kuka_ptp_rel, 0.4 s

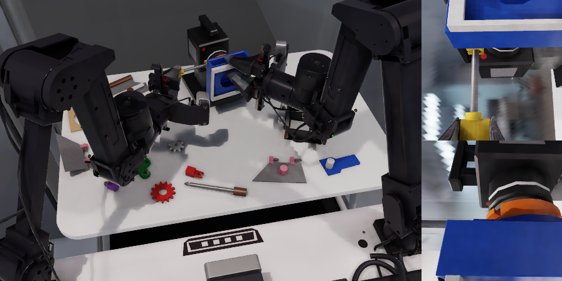R joints 18 117 31 90 -29 89, 390 -90 142, 69 73 1, 2 -1 -100, 27. L joints -38 120 34 92 -10 96, 389 25 140, 87 -50 2, 3 2 -100, 26. Camera -271 78 698, 64 -12 -76, -19 -98 0

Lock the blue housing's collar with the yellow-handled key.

R: GRIP(15.4)
L: PTP_REL {A1 -1.20, A2 0.75, A3 1.90, A4 -1.11, A5 -1.22, A6 0.12}
L: GRIP(14.3)
